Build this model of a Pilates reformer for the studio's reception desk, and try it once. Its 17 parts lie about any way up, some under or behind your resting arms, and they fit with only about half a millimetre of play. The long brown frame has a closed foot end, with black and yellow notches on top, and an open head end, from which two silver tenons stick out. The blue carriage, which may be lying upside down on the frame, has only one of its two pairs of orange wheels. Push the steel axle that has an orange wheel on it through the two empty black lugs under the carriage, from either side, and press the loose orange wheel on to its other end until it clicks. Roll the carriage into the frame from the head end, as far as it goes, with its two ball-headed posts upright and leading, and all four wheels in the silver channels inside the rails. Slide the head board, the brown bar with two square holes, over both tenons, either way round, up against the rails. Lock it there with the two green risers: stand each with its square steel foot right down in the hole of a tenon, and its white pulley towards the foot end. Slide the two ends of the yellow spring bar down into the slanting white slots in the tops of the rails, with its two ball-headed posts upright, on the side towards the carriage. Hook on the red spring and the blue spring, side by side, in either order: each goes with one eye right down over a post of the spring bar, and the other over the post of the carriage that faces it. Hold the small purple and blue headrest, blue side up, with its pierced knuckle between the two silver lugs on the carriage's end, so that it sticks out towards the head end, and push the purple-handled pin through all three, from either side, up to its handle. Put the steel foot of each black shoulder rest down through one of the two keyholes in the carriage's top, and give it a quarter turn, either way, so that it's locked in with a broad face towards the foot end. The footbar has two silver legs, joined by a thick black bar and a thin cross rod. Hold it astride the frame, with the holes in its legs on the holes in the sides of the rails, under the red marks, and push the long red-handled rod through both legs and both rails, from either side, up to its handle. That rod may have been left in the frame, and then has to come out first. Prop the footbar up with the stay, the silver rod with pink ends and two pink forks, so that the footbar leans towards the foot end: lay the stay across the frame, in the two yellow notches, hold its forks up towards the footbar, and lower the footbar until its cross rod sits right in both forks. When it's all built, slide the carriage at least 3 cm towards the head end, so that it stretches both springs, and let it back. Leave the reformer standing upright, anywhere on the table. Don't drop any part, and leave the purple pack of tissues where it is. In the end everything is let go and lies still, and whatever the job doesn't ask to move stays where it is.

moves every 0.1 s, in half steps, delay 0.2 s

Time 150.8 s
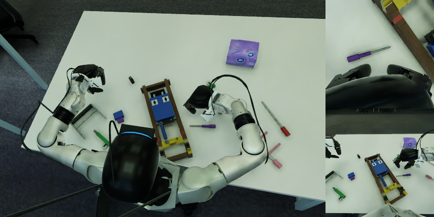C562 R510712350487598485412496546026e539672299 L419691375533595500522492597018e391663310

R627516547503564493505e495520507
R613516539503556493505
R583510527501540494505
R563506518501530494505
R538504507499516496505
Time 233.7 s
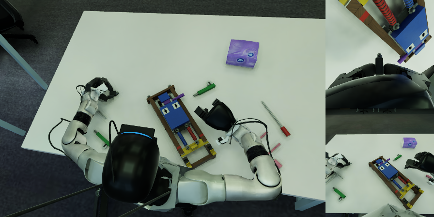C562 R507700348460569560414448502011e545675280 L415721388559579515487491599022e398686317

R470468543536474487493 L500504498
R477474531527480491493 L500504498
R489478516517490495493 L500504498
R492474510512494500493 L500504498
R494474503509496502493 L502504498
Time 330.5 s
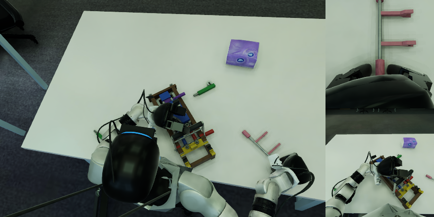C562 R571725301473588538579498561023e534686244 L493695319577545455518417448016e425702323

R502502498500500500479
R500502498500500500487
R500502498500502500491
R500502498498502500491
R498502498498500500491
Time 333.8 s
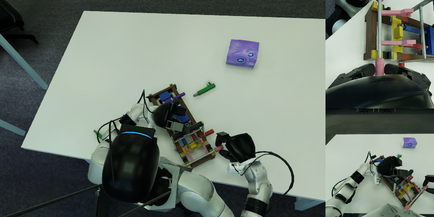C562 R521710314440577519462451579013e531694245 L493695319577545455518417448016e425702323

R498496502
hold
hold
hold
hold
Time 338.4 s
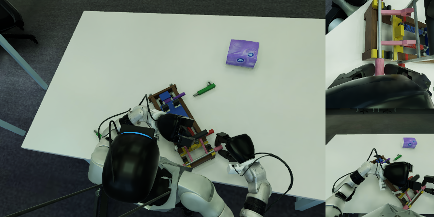C562 R520713314437575521463448577013e530697246 L497697311567571476530445422016e426700325

L509506484522498510490
L510508486520498510490
L508508486520500508490
L506506491515500505490
L506506491515500505490
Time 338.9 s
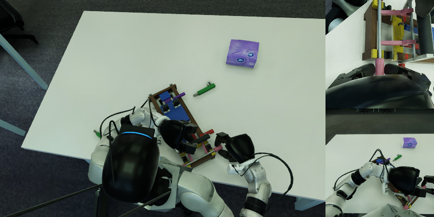C562 R520713314437575521463448577013e530697246 L498699308561578487534459415016e428699326

L506508489516500507490
L506506491514498508490
L505504495509498504490
L503504495507500503490
L501502496
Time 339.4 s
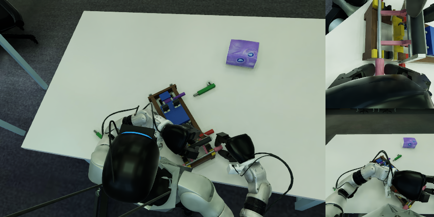C562 R520713314437575521463448577013e530697246 L499700306558582496536470412016e429698327

L501502496
L501502496
L501502496
L501502496
L501502496
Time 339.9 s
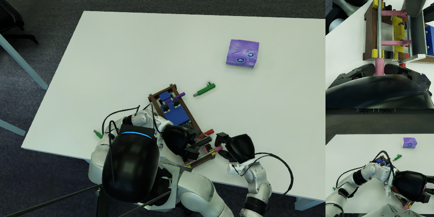C562 R521713314437575521464448577013e530697246 L500701306557582497537471411016e430697327

L501502496
L501502496
R500500500500500500519 L501502496
R500500500500500500519 L501502496
R500498500500500500516 L501502496
R500500500500500498510
R500502500498500498508
R502504500498500498506
R502504498498500498506
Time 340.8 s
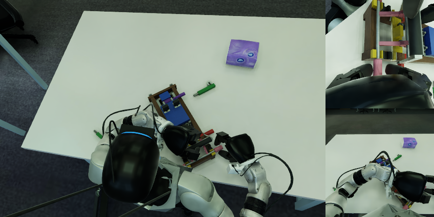C562 R520712315437575522464447577020e530696246 L500701306557582497537472411016e430697327

R502502498500500500506
R500502498500500500505
R502502500500500500505
R500502500500500500505
R500502500500500500505
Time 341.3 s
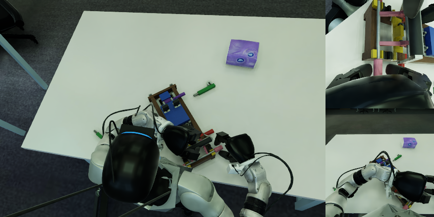C562 R520713314437575521463448577021e530697247 L500701306557582497537472411016e430697327

R500500500500500500505
R500500500500500500505
R500500500500500500505 L500500498500500500520
R500500500500500500505 L500500498500500500520
R500500500500500500505 L500500498500500500516
R500500500500500500505 L500502502498500500510
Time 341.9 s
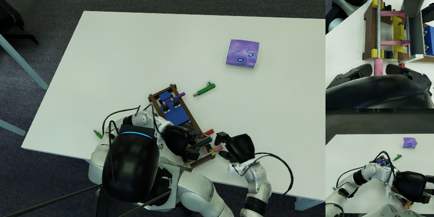C562 R521713314437575521463448577021e530697247 L500701305557582497536472411021e430697327

R500500500500500500505 L499502504498498500508
R500500500500500500505 L499502506500498500507
R500500500500500500505 L499502506500498500506
R500500500500500500505 L501500504500498500505
R500500500500500500505 L501500504500498502505
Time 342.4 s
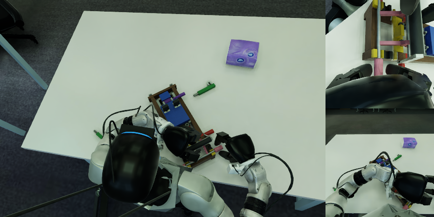C562 R521713314437575521463448577021e530697247 L500701305557582496535471411026e430698327

R500500500500500500505 L501500504500498502505
R500500500500500500505 L500500502500500500505
R500500500500500500505 L500498500500500500505
R500500500500500500505 L500498500500500500505
R500500500500500500505 L500498500500500500505
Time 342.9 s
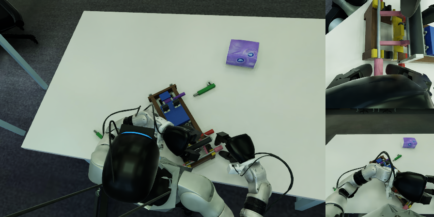C562 R521713314437575521463448577021e530697247 L500701305557582496536471411026e430698327

R500500500500500500505
R500500500500500500505
R517510515500500500505 L492476500
R534520530500500500505 L482454499
R559498554479512484505 L441430509482486503506
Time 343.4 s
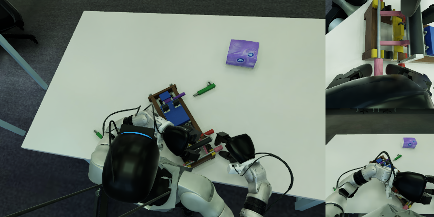C562 R521713315437575522463447577021e532695249 L499700306557582497536472411027e427696327

R576468567455522470505 L404422519465470507506
R581436574446540462505 L373434527451454508506
R577428573448552465505 L366450522444450505506
R574428567458566471505 L363478527448442506505
R576430565465576476505 L367486528454440505505e378476373
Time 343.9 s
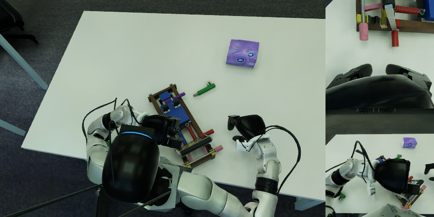C562 R535707328457590509466474590021e541687259 L483688311553584492556458429028e413691324

R569446550475576486505 L371498529463436507505e405474357
R563460539482570493505 L372504531471432510505
R550490519484554499505 L372514535483430516505
R543492512489542498505 L371520539490428520505
R529498503493524497505 L371534541497426527505
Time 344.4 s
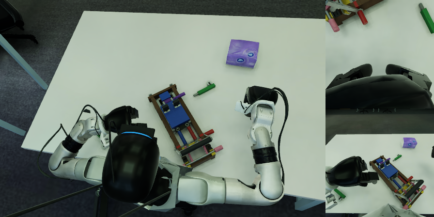C562 R546692342473596507507495600021e546673274 L455688318551585487584447485028e389688296

R521494502499514496505 L370546541498424531500
R515492501501506496505 L369562540502426540500
R511488502503504495505 L369574538501426547500
R509486502506504497505 L372590535504432552500
R509486502506504497505 L374602533504436554500
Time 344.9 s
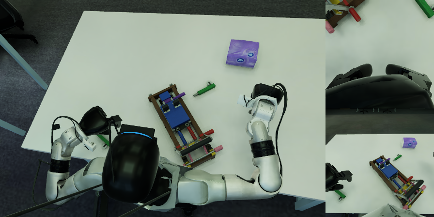C562 R550694343474596505520501598021e546673278 L428699330531594512585467541029e391693275

R509486502506504497505 L393598525504448550500
R507490503504502497505 L414592517501460547500
R504494501502502498505 L440572507499474535500
R502496500502500500505 L458554504497484527500
R500500500500500500505 L477532498495494515500
